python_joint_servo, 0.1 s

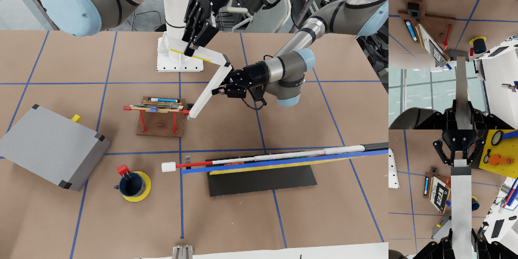R joints 34 0 84 -152 89 -38, 477 22 480, 22 -42 -88, 97 20 15, 39. L joints -43 -116 -84 -197 -112 162, 483 112 318, 22 -96 -18, 97 20 14, 27. Camera 849 3 804, -41 7 -91, 6 100 5
right.servo_j([0.593, -0.003, 1.472, -2.647, 1.553, -0.668])
right.gripper.move(0.039)
left.servo_j([-0.743, -2.028, -1.462, -3.445, -1.947, 2.824])
left.gripper.move(0.027)

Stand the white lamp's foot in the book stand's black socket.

right.servo_j([0.579, 0.020, 1.442, -2.668, 1.524, -0.658])
right.gripper.move(0.000)
left.servo_j([-0.743, -2.028, -1.462, -3.446, -1.947, 2.824])
left.gripper.move(0.000)
